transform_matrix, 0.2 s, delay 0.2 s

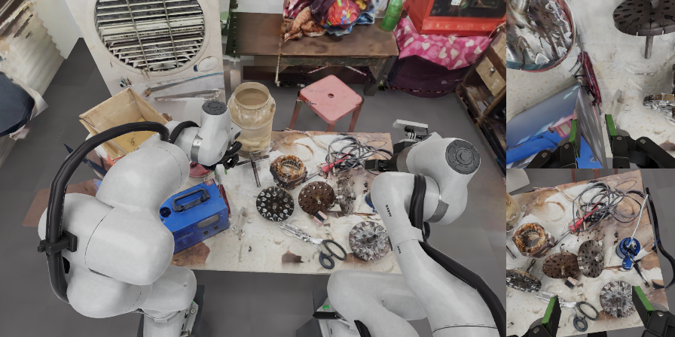R 349 -361 412, 50 1 -87, -3 -100 -3, 88. L 437 156 229, 4 3 -100, 15 -99 -2, 35. Camera -173 37 1170, 55 0 -83, 3 -100 2
right matrix: 0.868 -0.030 0.496 0.349 -0.041 -0.999 0.012 -0.361 0.495 -0.031 -0.868 0.412; gripper: 0.088
left matrix: 0.987 0.153 0.039 0.437 0.152 -0.988 0.028 0.156 0.042 -0.022 -0.999 0.229; gripper: 0.035

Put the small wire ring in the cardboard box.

left matrix: 0.990 0.136 0.039 0.402 0.136 -0.990 0.026 0.107 0.042 -0.021 -0.999 0.204; gripper: 0.036
